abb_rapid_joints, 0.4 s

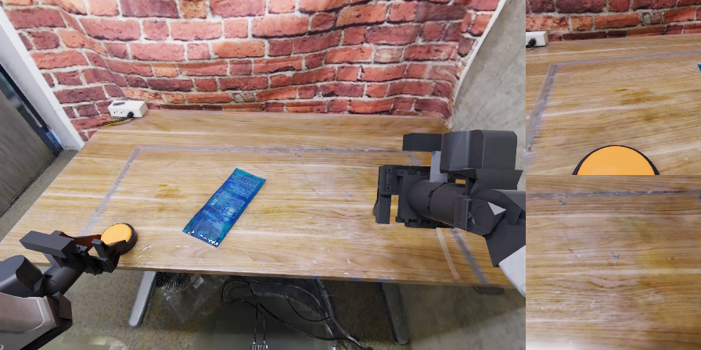R joints -1 73 72 -42 0 1, 336 -256 212, 72 -1 -69, -3 -100 -1, 74. L joints 43 105 25 65 51 14, 350 399 38, 97 -17 -17, -18 -98 -2, 67. Camera 51 -4 616, 69 2 -73, 3 -100 0
T_ROB_R: MoveAbsJ [-0.9,73.4,71.5,-42.1,0.0,0.5], vmax, fine, tool0;
T_ROB_R: g_MoveTo 73.9;
T_ROB_L: MoveAbsJ [42.9,105.5,24.9,64.6,51.5,13.8], vmax, fine, tool0;
T_ROB_L: g_MoveTo 66.6;

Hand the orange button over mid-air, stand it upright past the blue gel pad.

T_ROB_R: MoveAbsJ [-0.6,72.8,68.6,-37.6,-3.5,-2.8], vmax, fine, tool0;
T_ROB_L: MoveAbsJ [42.9,95.4,27.1,50.9,51.9,13.6], vmax, fine, tool0;
T_ROB_L: g_MoveTo 25.8;
